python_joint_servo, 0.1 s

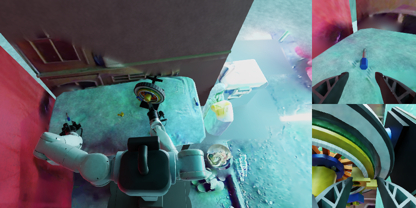R joints 97 89 -115 -68 95 -13 17, 553 -21 94, 98 20 0, 1 -3 -100, 39. L joints 4 -26 68 -79 -131 -43 13, 432 574 43, 78 41 -48, 46 -89 0, 45. Camera -169 -33 1320, 50 -3 -86, -5 -100 0
right.servo_j([1.684, 1.561, -2.005, -1.187, 1.650, -0.219, 0.293])
right.gripper.move(0.039)
left.servo_j([0.064, -0.449, 1.181, -1.379, -2.291, -0.750, 0.227])
left.gripper.move(0.045)

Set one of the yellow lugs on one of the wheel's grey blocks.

right.servo_j([1.683, 1.560, -2.005, -1.192, 1.650, -0.220, 0.289])
right.gripper.move(0.051)
